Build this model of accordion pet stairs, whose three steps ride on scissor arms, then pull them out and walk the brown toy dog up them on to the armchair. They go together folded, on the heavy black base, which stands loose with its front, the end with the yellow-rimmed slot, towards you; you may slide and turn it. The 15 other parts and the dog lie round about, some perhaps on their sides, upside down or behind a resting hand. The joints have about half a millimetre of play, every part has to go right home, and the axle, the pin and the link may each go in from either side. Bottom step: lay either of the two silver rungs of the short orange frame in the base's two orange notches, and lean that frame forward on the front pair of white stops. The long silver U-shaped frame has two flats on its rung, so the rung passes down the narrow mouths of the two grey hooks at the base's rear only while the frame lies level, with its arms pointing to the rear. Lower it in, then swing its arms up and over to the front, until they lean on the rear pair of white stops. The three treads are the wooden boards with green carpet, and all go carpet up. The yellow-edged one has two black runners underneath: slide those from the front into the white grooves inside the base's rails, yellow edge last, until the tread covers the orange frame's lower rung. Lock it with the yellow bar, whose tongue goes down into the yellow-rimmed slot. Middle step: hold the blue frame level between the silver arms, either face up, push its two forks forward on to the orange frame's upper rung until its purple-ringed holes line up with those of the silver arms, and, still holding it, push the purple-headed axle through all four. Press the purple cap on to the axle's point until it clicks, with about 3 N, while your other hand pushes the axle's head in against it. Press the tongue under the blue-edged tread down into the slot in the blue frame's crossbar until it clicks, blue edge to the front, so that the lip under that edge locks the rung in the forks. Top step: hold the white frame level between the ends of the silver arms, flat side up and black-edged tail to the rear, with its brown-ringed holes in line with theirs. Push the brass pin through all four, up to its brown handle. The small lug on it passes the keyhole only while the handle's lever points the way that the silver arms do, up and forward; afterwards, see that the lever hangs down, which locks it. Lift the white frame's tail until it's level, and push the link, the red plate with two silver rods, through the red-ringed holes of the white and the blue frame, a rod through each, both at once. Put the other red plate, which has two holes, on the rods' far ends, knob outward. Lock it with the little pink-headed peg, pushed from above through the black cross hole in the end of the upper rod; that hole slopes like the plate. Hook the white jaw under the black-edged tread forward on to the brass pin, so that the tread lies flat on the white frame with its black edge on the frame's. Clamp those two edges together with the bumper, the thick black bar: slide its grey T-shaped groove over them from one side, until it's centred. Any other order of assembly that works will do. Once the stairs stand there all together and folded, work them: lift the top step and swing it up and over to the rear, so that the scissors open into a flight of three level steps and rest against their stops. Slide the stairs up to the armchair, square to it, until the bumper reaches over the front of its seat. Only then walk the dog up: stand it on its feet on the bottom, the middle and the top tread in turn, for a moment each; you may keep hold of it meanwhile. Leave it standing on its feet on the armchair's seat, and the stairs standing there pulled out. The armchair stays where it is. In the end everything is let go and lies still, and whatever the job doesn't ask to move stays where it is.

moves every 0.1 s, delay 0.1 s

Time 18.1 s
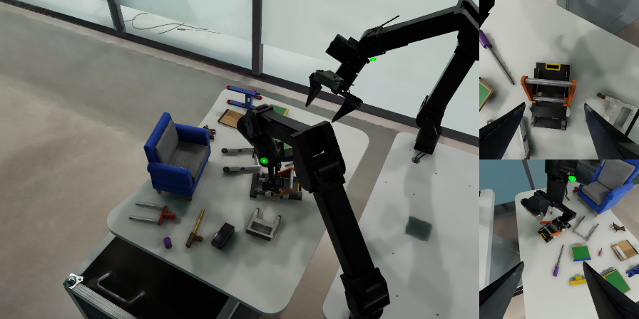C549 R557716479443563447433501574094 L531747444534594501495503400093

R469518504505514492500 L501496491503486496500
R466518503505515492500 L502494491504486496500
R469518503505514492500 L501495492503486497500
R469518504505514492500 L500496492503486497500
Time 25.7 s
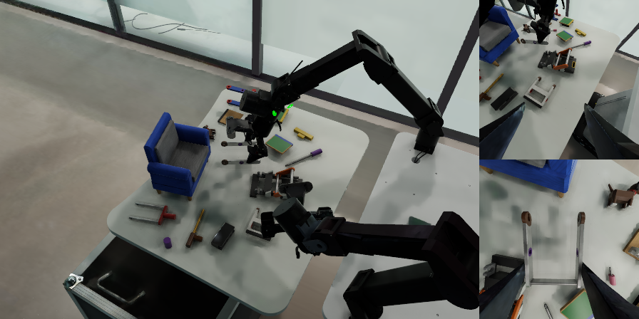C549 R508748472460591494495504600085 L531729403493564576600501509093

R504490471494507498490
R501491474495507499490
R500492476495507500490
R500493479496505500490
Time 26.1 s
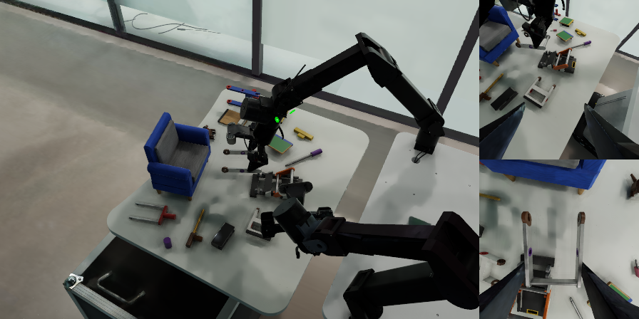C549 R509746460462592491503511599085 L531729403493564576600501509093

R500497486497504500490
R500500490498504501490
R499502492498503501490
R499502493
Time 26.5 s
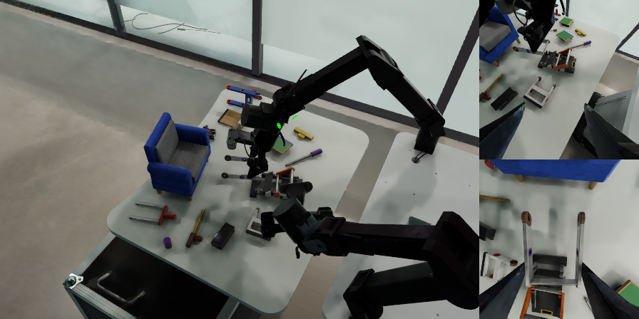C549 R510747454462592490508515599085 L531729403493564576600501509093

R498502494499502501490
R499504494
R499505494499502500490
R499504495
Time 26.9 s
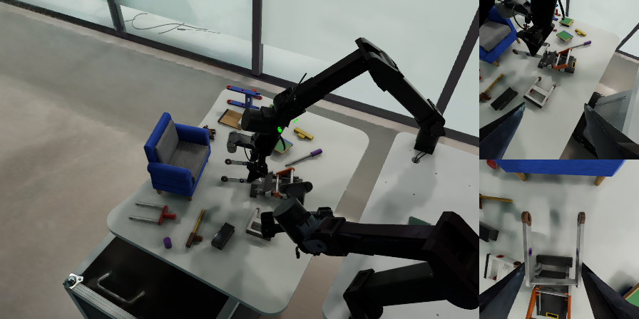C549 R510748452461592489510516598085 L531729403493564576600501509093

R499501498
hold
hold
hold
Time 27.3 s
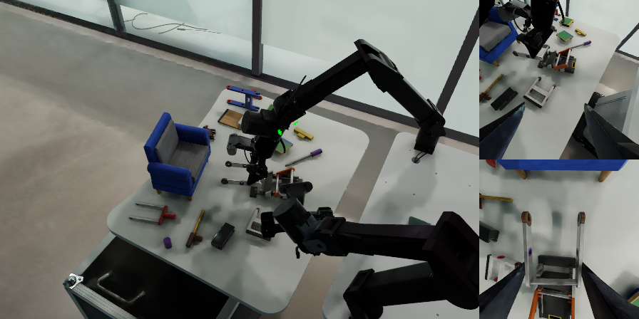C549 R510749450461591489511517598085 L531729403493564576600501509093

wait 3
R500499502500500499490
R500501501
R500504501
R501507501
R500507501
